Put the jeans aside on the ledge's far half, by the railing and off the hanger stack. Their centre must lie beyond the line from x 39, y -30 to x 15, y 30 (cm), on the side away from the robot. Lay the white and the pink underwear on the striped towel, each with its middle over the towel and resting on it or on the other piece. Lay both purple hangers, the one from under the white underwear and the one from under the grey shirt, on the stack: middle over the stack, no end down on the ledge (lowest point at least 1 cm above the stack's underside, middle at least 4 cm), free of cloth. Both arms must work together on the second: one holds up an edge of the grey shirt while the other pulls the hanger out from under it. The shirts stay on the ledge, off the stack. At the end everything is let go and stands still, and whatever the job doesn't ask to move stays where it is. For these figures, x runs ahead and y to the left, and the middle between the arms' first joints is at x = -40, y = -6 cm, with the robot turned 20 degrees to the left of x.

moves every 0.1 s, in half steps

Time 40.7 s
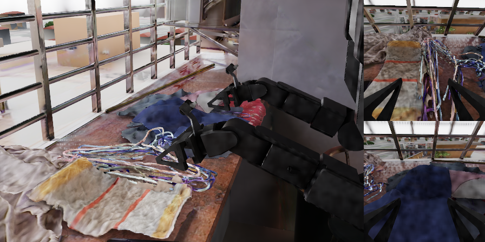C519 R527590575412535533535500594099e641602547 L490592468413538532534499594099e596602417

R503500503507494501500 L511496497495506503500
R506502505511486502500 L525496496488512505500
R516508515524474500500 L547488483475522510494
R521510519534466501500 L567488479465530512495
R527516527538462499492 L579480474458536516491
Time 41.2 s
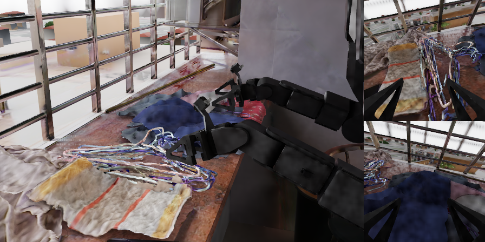C519 R528587576406525522518485597099e648599557 L497590466415538538546514588094e599600407

R525518526541460499492 L585474474456538519494
R526518531543460501491 L587474478456540519491
R526520531544460499500 L584478484459542519495
R526522534542460498493 L576484493460542521493
R526520531541460499500 L572494498460542521500
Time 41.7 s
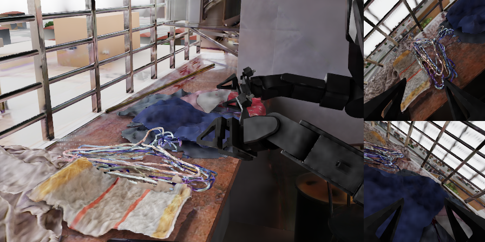C519 R534587581402516488481446582084e658581584 L518584461425540553566556551079e602583377

R524520530544460499493 L566504511464544522493
R524518527543460501500 L560510517467546522495
R523514529543460501494 L556514521467544519493
R517510532541460502500 L555514520466544520500
R516508530543458503494 L556512521467546522494
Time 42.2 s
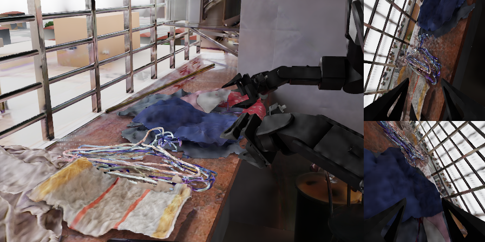C519 R541589585412522457459419542075e659564600 L531587465440544567562578504068e596571365

R514512532543460503495 L554512521467546522500
R511524526543460503493 L551508521470544521494
R507532525543462503500 L542502522473540521500
R504544520540462504495 L533502517481530515500
R502552518540460504500 L525498514488522511500
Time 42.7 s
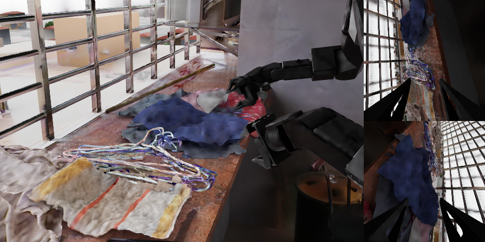C519 R545596587432538437458410490065e652555609 L541590469455552573544584467062e585564361

R501554517538464502495 L512500505493510505500
R498550517536468502500 L503496503
R496538513526476501500 Le486488495
R494526513517486502500 Le486488495
R495516506508494500500
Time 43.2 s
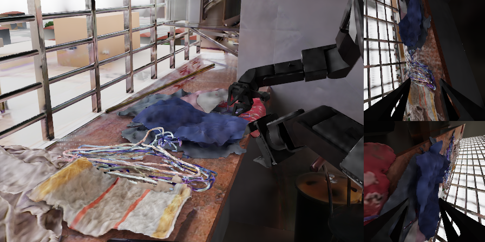C519 R546605590447553434467415459062e645554610 L542589469456553573541584464062e582562360

R496508502
R493502502
R493500502
R493500502
R493502502
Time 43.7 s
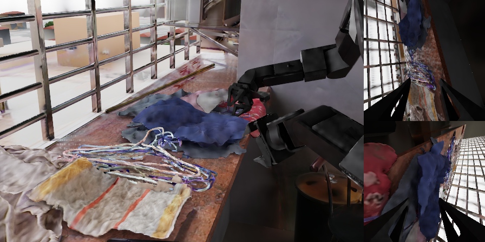C519 R546605590447553434467415458062e645554611 L542589469456553573542584464062e582562360

R496502502
R499502501
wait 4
R500506500
R503510500
R503514500
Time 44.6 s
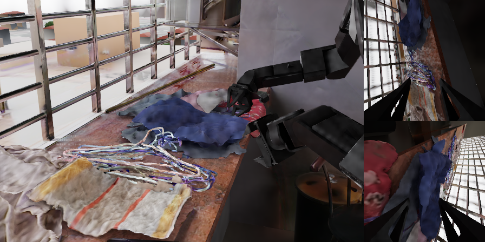C519 R545606590447554434466416458062e644554610 L542589469456553573542584464062e582562360

R504514498
R504518498
R503518497
R504518498
R504518498
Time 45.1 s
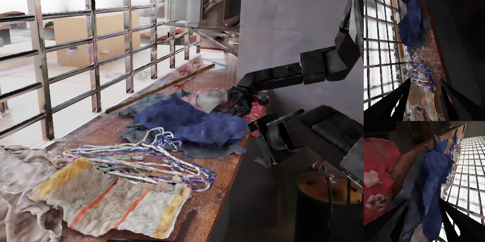C519 R545608590447553434467415458062e643556610 L542589469456553573542584464062e582562360

R504520498
R500500500500500500500
R500500500
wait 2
R501494499496500504500
R500488497490500508500
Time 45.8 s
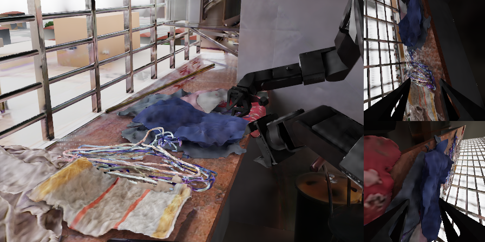C519 R545608590446551433470414458061e643557609 L542589469456553573542584464062e582562360

R494490489486502509500
R486498480486502509500
R483500474488502508500
R482502476489502506500
R489496488493502505460
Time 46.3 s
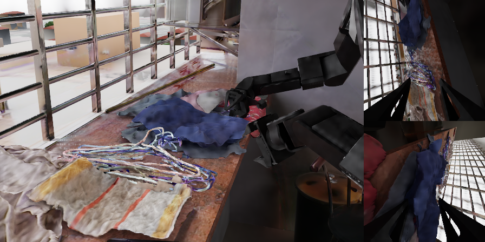C519 R542608585444544430474410465055e642560607 L542589469456553573542584464062e582562360

R494494492495500503460
R497492495496500502460
R496490496497500503471
R496490496496500504484
R496490496497500503485
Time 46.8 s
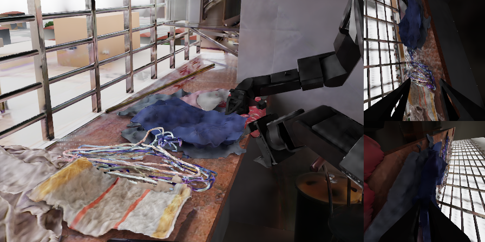C519 R542608585444543429474410466015e641561607 L542589469456553573542584464062e582562360

R494492497497500503485
R496494499
R497464500
R497434500
R499400501504498504490
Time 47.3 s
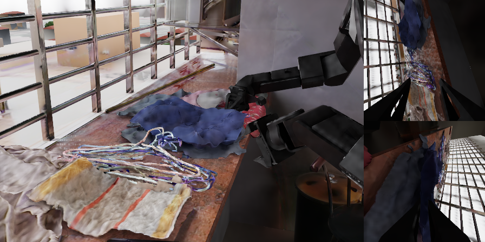C519 R541602584443541428472409470014e642559608 L542589469456553573542584464062e582562360

R502386504506498505490
R500418506506498505490
R499458504505496507490
R499484501
R497488503
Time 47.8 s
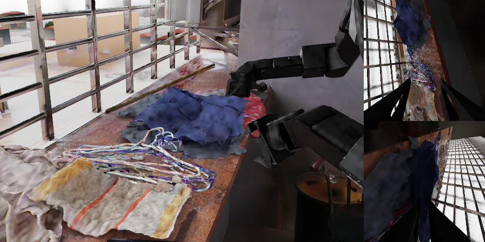C519 R541592585443541429474409468014e644553611 L542589469456553573542584464062e582562360

R497488503
R497488503
R497488503
R497490500
R499492501
R499494501
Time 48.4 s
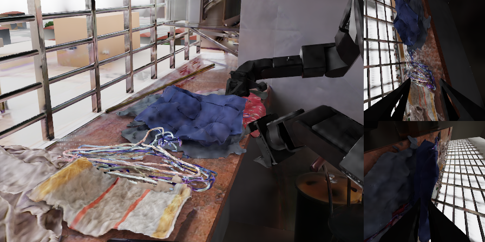C519 R541591585443541429475409468014e644553611 L542589469456553573542584464062e582562360

R499496501
hold
hold
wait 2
R491482498501504499490
R484464494501506499490
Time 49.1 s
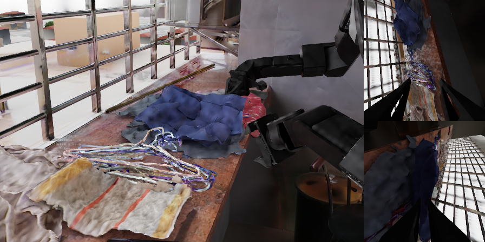C519 R540589584442542430473409468014e644552612 L542589469456553573542584464062e582562360

R467426486503510500490
R452400481503514500490
R443376473506514503490
R446384468506514500500
R446398465504516496500
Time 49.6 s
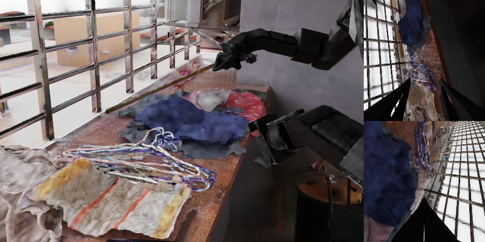C519 R527562582432545442466411470000e637546615 L542589469456553573542584464062e582562360

R437400465503518494500
R500500500500500500500
R500500500500500500500
R508558524501516474500
R484494488
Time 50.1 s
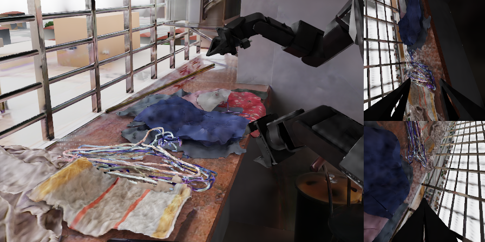C519 R522551582427545448465411471000e631544616 L542589469456553573542584464062e582562360

R498516490
R503530497497500492500
R504530496497500492500
R511544499498498490514
R520554505500494492508
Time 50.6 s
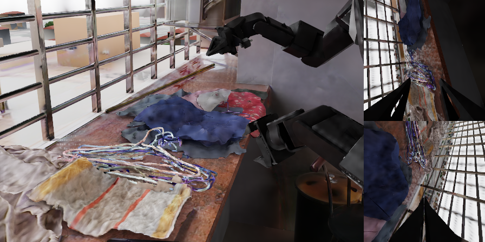C519 R523551580429544445467410472004e632544616 L542589469456553573542584464062e582562360

R538574521501492490517
R552594538504492487510
R565618547506490481523
R570624544505488483518
R572626546505488483525
